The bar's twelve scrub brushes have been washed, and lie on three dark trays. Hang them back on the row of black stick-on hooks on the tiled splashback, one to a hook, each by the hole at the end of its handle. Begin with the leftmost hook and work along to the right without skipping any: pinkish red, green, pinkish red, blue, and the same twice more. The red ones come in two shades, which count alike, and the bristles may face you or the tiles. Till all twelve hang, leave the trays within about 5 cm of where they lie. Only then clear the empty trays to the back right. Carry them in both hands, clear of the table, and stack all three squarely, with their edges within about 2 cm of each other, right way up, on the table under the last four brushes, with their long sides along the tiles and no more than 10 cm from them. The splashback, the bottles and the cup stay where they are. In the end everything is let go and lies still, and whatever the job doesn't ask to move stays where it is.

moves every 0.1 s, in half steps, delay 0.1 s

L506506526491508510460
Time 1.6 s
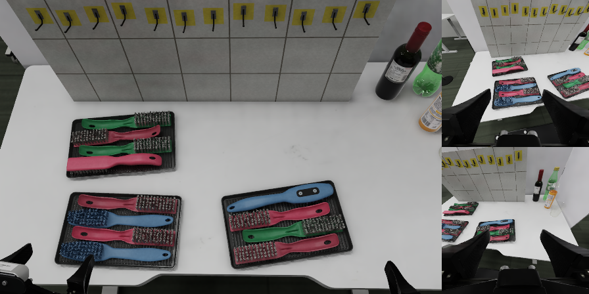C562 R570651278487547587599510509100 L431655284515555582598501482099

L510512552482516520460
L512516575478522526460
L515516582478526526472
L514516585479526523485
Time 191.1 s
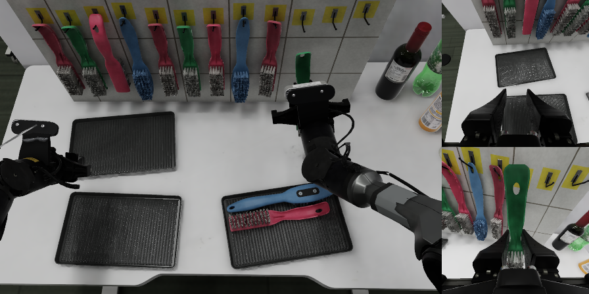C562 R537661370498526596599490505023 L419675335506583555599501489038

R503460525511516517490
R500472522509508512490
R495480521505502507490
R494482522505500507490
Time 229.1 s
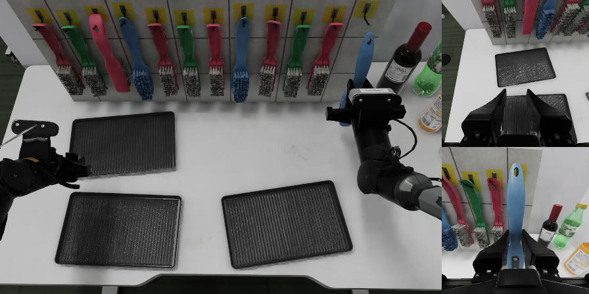C562 R565661370502514599600499498022 L419675335506583555599500489038

R508480525509502501490
R505478519509502501490
R503480518509502501490
R501480519508500499490
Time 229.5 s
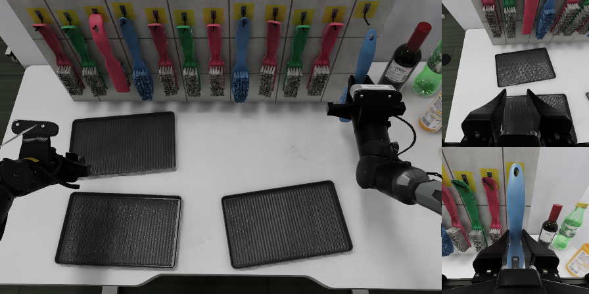C562 R566662373504513599600500496022 L419675335506583555599500489038

R503480518508500499490
R502478516508500499490
R501478514508500499490
R501478513508500499490
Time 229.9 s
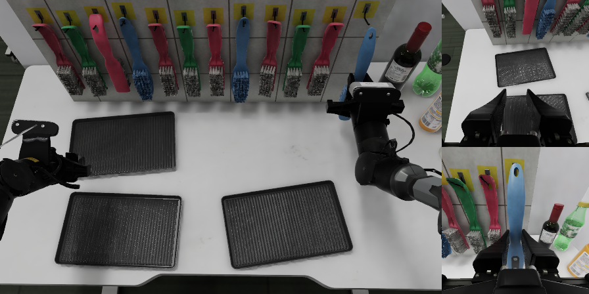C562 R566663374504513599600500496022 L419675335506583555599500489038

R500478511508500499490
R500476511508500499490
R502476510508500499490
R501476508508500499490
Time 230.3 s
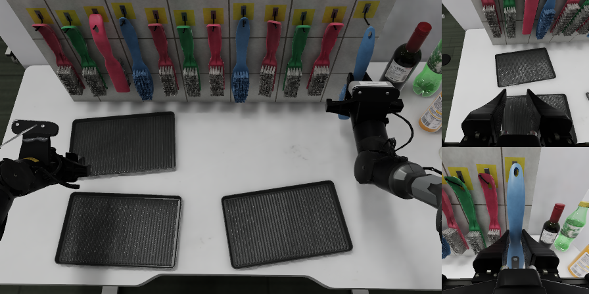C562 R566663375504513599600500496022 L419675335506583555599500489038

R501476508508500499490
R501476508508500499490
R500478506508500499490
R501486504
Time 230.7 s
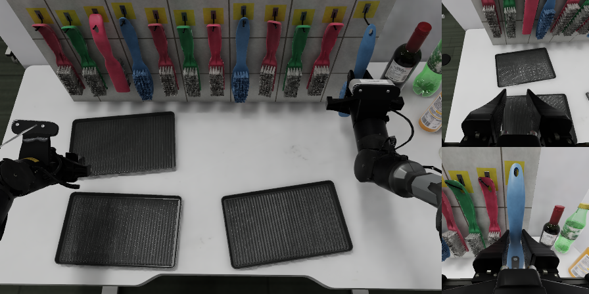C562 R566661376504511599600500496022 L419675335506583555599500489038

R501492502
R500496500
hold
hold
